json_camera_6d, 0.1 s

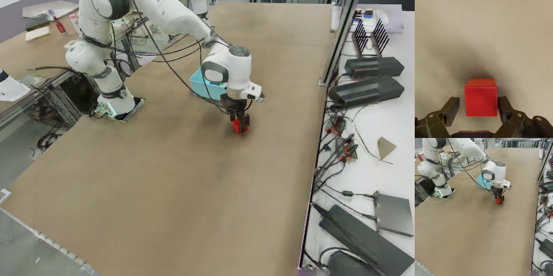R 137 -57 976, 9 65 76, 43 66 -61, 64. Camera 734, -11 -65 -75
{"arm": {"position": [0.137, -0.057, 0.976], "rotation": [0.898, -0.380, 0.224, 0.432, 0.660, -0.615], "gripper": 0.064}}

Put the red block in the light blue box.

{"arm": {"position": [0.147, -0.052, 0.977], "rotation": [0.895, -0.393, 0.209, 0.431, 0.647, -0.628], "gripper": 0.064}}
